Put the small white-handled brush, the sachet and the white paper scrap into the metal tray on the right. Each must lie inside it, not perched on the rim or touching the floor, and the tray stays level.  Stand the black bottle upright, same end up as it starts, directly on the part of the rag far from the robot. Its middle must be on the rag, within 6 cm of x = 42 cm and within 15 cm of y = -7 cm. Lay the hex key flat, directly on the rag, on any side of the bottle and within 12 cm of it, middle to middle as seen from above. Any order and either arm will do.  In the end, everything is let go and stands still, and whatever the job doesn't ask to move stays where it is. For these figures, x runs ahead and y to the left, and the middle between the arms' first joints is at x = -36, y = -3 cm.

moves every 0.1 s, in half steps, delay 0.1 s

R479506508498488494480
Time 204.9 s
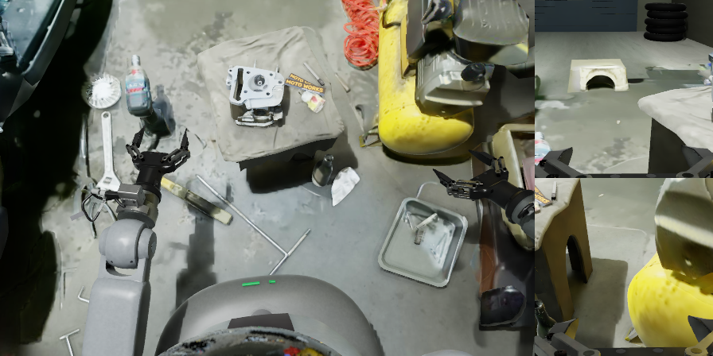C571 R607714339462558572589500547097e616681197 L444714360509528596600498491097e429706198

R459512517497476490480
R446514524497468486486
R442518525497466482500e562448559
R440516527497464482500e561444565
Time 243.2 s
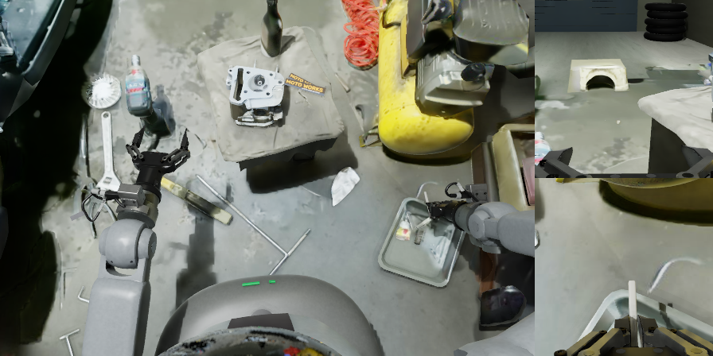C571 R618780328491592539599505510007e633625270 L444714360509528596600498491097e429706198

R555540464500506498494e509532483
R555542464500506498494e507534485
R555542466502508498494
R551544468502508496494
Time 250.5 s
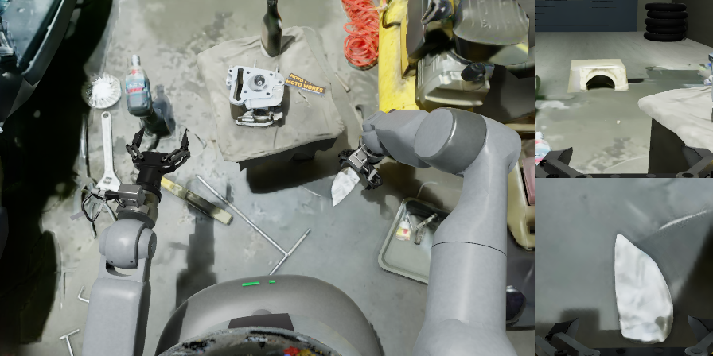C571 R568790352496600496431500573096e578635312 L444714360509528596600498491097e429706198

R500498524500492502500
R498498520498490502500
R498498520498492502500
R499498518500494500500
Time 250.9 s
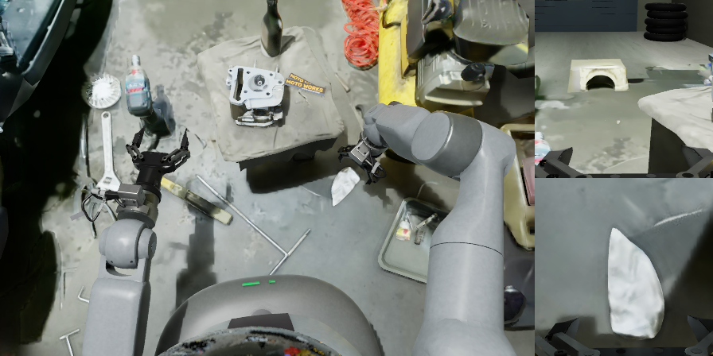C571 R568790355494600494427500569096e578637312 L444714360509528596600498491097e429706198

R501498512
R500498504e508504497
Re510504497
hold
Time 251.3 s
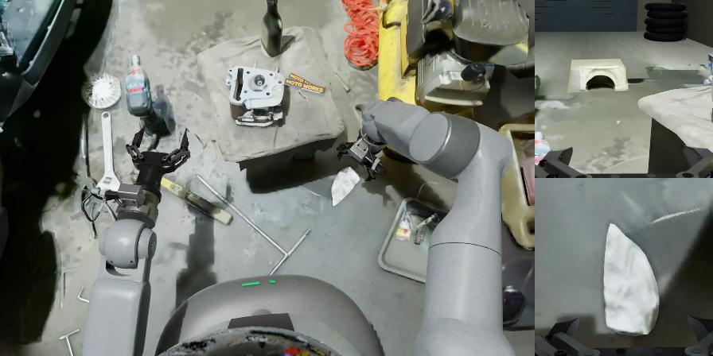C571 R567789357495600494426500567096e578639312 L444714360509528596600498491097e429706198

hold
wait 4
R496526498
R492550493
R489562489
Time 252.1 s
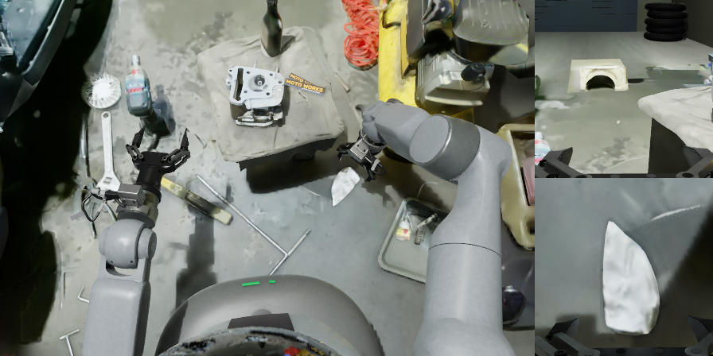C571 R568793357495600494426501567096e578642311 L444714360509528596600498491097e429706198

R486558497
R488556499e494568479
R486558499e494574475
R488540503
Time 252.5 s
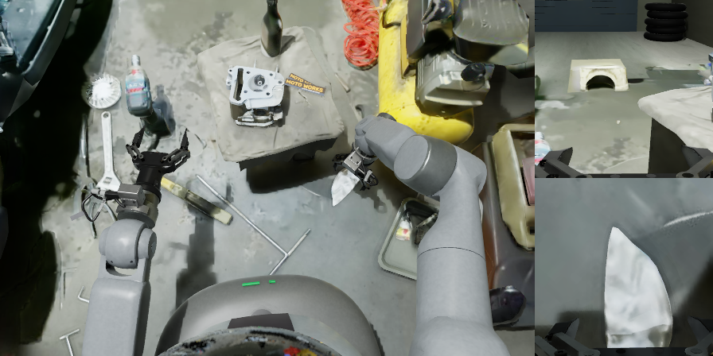C571 R566805354496600493426501567096e575654308 L444714360509528596600498491097e429706198

R493522508
R495508512502500502460
R496506504500500502460
R496502504500500500460
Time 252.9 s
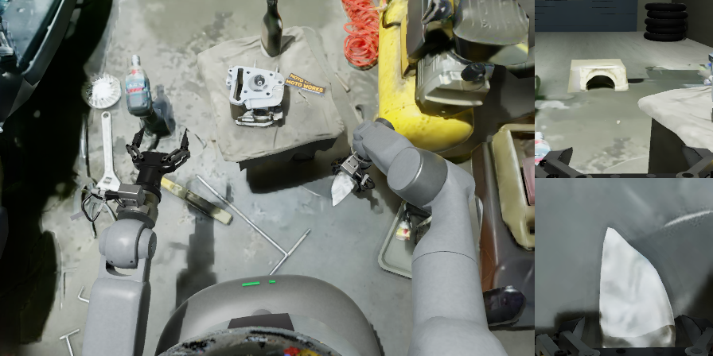C571 R566810354495600494426500567077e574661306 L444714360509528596600498491097e429706198

R494504502500500500460
R492504497500500500460
R492504497500500502460
R496490500500500502460
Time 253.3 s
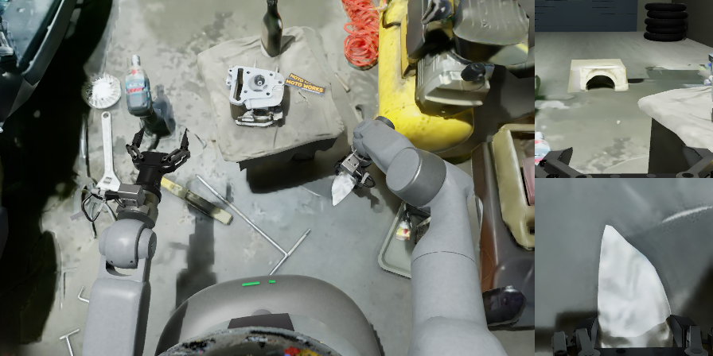C571 R566810355495600494426501567062e574662306 L444714360509528596600498491097e429706198

R500476504
R513442517
R524414528e551426514
R519440520e542450505
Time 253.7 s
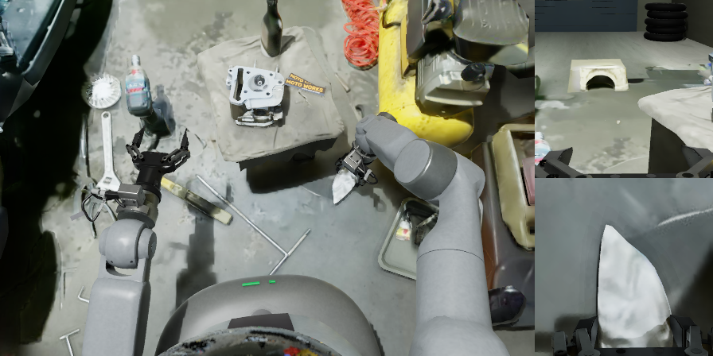C571 R567803356495600493426501567062e577656308 L444714360509528596600498491097e429706198

R498480506
R494502494
hold
hold
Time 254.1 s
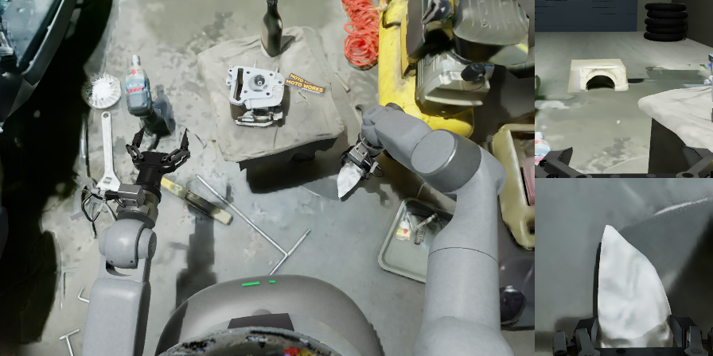C571 R568797358494600494426500567062e582649308 L444714360509528596600498491097e429706198

hold
R508492479504488500490
R519484457508476501490
R531478436508472503490
R534480426508472503490
R534480424508472503490
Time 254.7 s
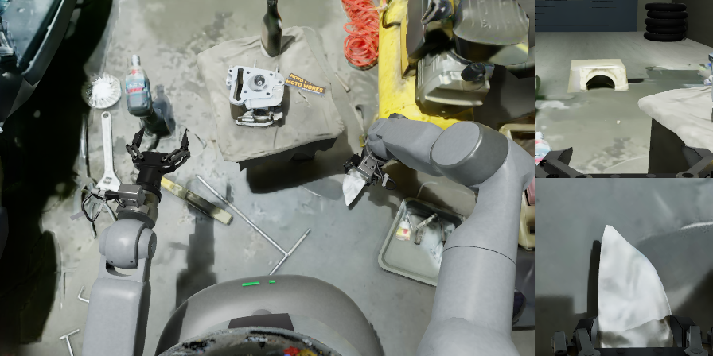C571 R571794351494600500416495554062e588640308 L444714360509528596600498491097e429706198

R534480426506470504490e562456477
R536480429506470504490e562462471
R533480432506472506490
R533480432506470506490
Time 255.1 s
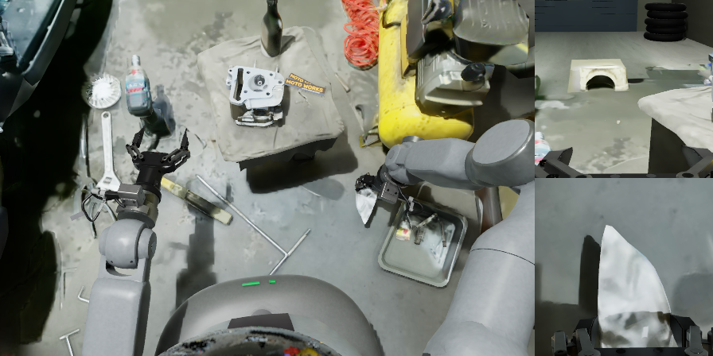C571 R578791338490599504406490532062e599631304 L444714360509528596600498491097e429706198

R539482435504470504490
R543486433502470504490
R545486439502468504490e538478473
R553490442498466500490e530484478
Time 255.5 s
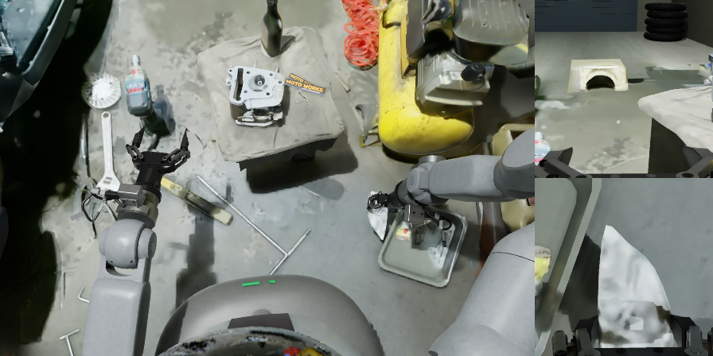C571 R583788327486599504402485511062e605626300 L444714360509528596600498491097e429706198

R554494448496466498490
R554498452494464496490
R558502452493464491490
R554504452495464492490
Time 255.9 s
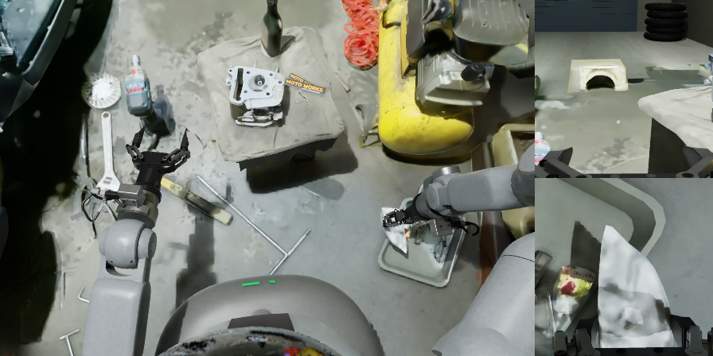C571 R595787314487599497403487482062e609623298 L444714360509528596600498491097e429706198

R550502454498464494490
R548504446498466494490e515496489
R547506441499468492490e521500484
R542520451501470490490
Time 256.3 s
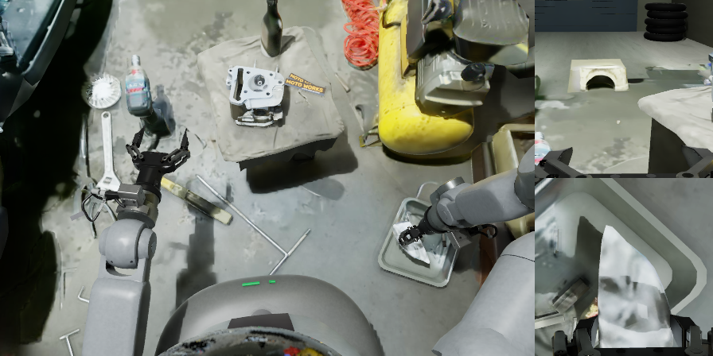C571 R605788304494600493410491457062e609623298 L444714360509528596600498491097e429706198

R538534455501470488490
R525546468499474490490
R511548483499480492490e494548504
R508542499500486494490e498542498
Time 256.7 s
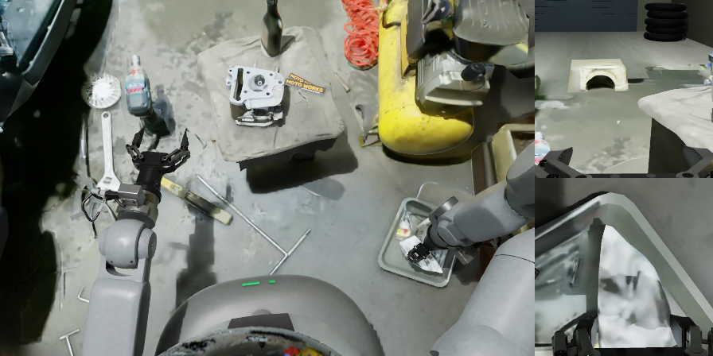C571 R611795296503600493420498440062e608629299 L444714360509528596600498491097e429706198

R502524504502494498490
R502518504
R500520506
R500522504
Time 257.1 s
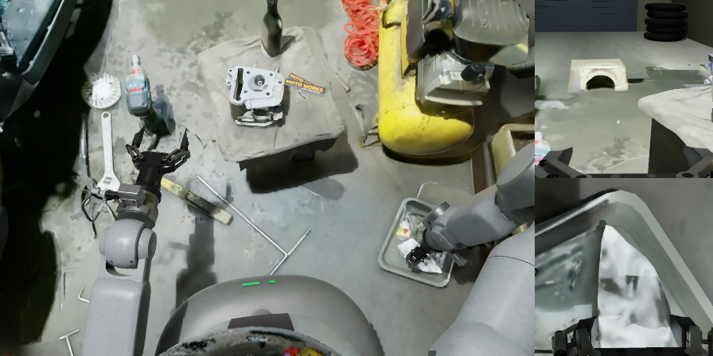C571 R612801296505600493423499436062e607635298 L444714360509528596600498491097e429706198

R500518506
R498516506
R500514506
R500514504
